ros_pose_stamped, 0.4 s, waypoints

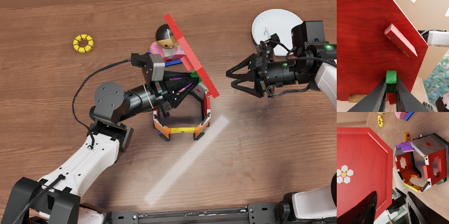R 329 -114 210, 16 86 -49, -27 -44 -85, 40. L 299 -7 283, 29 -95 11, -89 -22 41, 12. Camera 30 52 850, 33 0 -94, -6 -100 -2
right_pose: {position: {x: 0.3292, y: -0.1136, z: 0.2098}, orientation: {x: -0.849, y: 0.159, z: 0.003, w: 0.504}}
right_gripper: {position: 0.0404}
left_pose: {position: {x: 0.2990, y: -0.0065, z: 0.2832}, orientation: {x: 0.608, y: -0.277, z: 0.491, w: 0.559}}
left_gripper: {position: 0.0124}

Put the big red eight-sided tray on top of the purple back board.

right_pose: {position: {x: 0.3298, y: -0.1133, z: 0.2102}, orientation: {x: -0.849, y: 0.159, z: 0.003, w: 0.504}}
right_gripper: {position: 0.0395}
left_pose: {position: {x: 0.2904, y: -0.0086, z: 0.2808}, orientation: {x: 0.608, y: -0.284, z: 0.485, w: 0.561}}
left_gripper: {position: 0.0000}
